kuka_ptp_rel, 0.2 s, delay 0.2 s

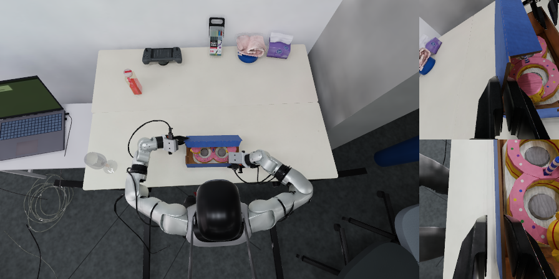R joints -46 -72 50 -22 42 27 46, 218 -72 60, -2 69 -72, 100 -4 -6, 14. L joints -47 63 -33 20 -37 -27 -67, 314 110 157, 19 -91 -37, -87 2 -49, 2. Camera 34 27 1016, 31 -1 -95, -4 -100 0

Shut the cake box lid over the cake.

R: PTP_REL {A1 -0.40, A2 -0.18, A3 0.02, A4 -0.34, A5 0.28, A6 0.80, A7 -0.31}
R: GRIP(16.2)
L: GRIP(0.0)
